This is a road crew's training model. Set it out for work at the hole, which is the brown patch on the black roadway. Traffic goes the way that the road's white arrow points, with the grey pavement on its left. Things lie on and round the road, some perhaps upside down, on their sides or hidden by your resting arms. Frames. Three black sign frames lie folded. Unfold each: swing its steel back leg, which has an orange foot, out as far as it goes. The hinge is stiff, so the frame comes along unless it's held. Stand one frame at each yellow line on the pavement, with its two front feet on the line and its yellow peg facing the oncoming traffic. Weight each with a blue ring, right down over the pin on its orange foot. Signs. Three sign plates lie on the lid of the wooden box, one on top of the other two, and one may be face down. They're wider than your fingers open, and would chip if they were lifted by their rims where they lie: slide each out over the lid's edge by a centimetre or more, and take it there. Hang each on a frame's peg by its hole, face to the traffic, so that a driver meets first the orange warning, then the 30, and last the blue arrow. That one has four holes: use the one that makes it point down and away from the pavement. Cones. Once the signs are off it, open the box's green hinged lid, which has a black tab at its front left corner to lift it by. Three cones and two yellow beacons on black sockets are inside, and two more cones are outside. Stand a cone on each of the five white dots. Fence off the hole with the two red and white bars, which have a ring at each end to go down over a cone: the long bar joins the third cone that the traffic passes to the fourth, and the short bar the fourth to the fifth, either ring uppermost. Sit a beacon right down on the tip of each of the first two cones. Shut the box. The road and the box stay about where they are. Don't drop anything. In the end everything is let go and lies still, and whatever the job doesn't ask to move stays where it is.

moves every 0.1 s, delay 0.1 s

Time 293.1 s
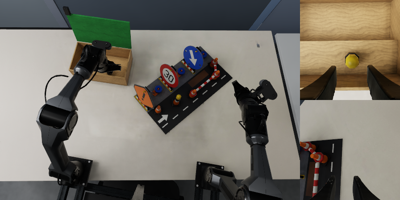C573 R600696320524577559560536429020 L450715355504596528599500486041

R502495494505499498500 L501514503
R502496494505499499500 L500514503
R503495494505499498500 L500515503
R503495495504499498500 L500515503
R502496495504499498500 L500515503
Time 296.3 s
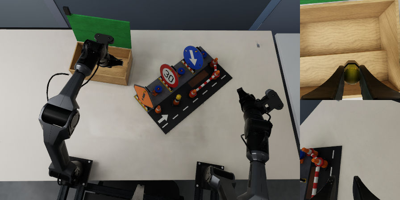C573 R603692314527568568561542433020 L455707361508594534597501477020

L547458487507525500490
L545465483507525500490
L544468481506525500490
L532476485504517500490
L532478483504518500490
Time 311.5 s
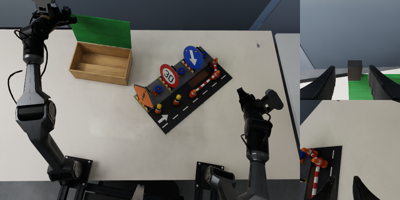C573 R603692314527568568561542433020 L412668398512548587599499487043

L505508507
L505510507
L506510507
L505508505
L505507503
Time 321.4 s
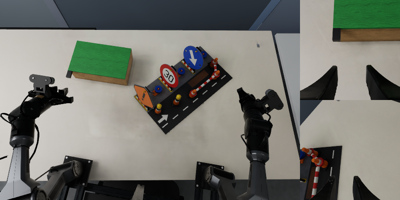C573 R603692314527568568561542433020 L411693320510575565599499486038

hold
hold
hold
hold
hold
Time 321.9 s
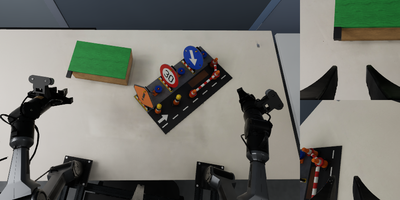C573 R603692314527568568561542433020 L411693320509575565599500486038

hold
hold
hold
hold
hold
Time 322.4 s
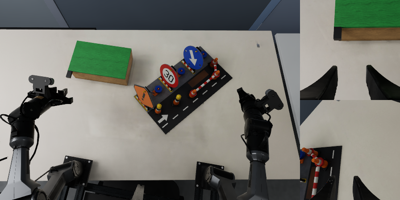C573 R603692314527568568561542433020 L411693320509575565599500486038

hold
hold
hold
hold
hold
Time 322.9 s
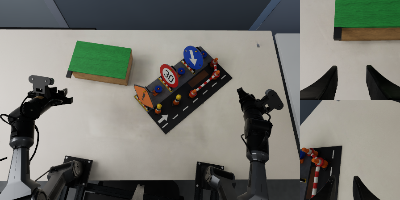C573 R603692314527568568561542433020 L411693320509575565599500486038

done
